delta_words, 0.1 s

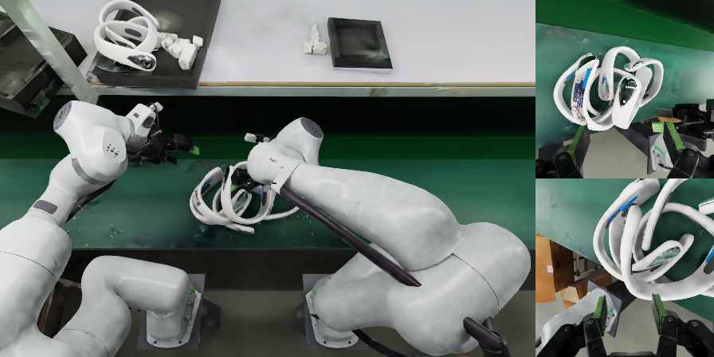R -82 862 411, -56 83 -6, 80 55 22, 58. L -243 765 465, 52 83 22, 84 -54 5, 88. Camera 1116, 0 89 46, 100 0 0

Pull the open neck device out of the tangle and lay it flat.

R left 14 down 15 away 5 ccw 3 tipright 1 L down 1 near 1 tipaway 0
